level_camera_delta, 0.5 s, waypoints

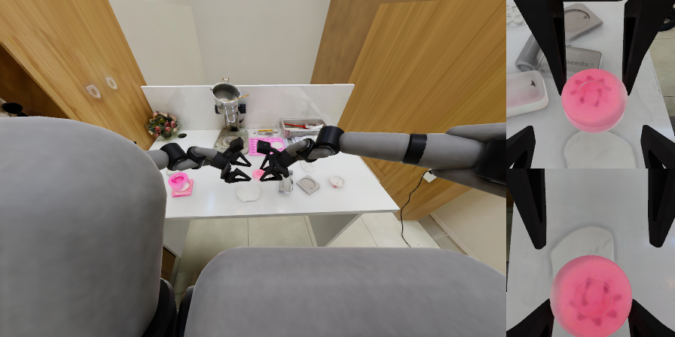R 37 421 380, -68 73 0, 1 0 100, 47. L -17 411 384, 86 50 1, 0 1 -100, 68. Base. Camera 534, 0 72 70, 100 0 0

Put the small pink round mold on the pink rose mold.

R500500500500500500456 L524506496500500500499
